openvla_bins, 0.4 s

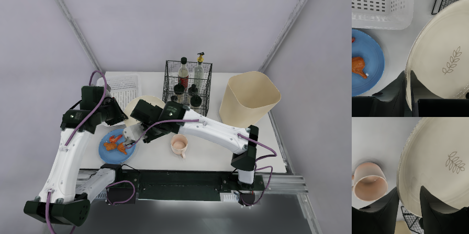R -87 51 675, -41 24 88, -39 -92 7, 27. L -228 -1 701, 18 -16 97, 90 -37 -23, 4. Camera 837, -1 -51 -86

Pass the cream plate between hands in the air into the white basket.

129 127 128 128 129 129 84 129 127 128 128 129 128 0
